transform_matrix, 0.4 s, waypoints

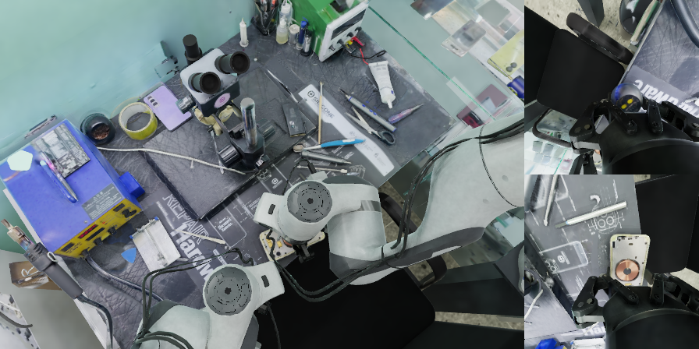R 393 -4 10, 1 1 -100, -99 15 0, 76. L 345 173 18, 0 0 -100, 85 53 0, 63. Camera 305 140 937, 27 -17 -95, -54 -84 0
right matrix: -0.155 -0.988 0.006 0.393 -0.988 0.155 0.008 -0.004 -0.009 -0.004 -1.000 0.010; gripper: 0.076
left matrix: -0.532 0.847 0.001 0.345 0.847 0.532 0.004 0.173 0.003 0.003 -1.000 0.018; gripper: 0.063

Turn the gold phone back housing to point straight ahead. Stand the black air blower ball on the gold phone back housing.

right matrix: -0.493 -0.870 -0.002 0.413 -0.870 0.493 0.000 0.001 0.001 0.002 -1.000 0.035; gripper: 0.036
left matrix: -0.542 0.840 0.002 0.344 0.840 0.542 -0.002 0.175 -0.003 0.001 -1.000 0.031; gripper: 0.023
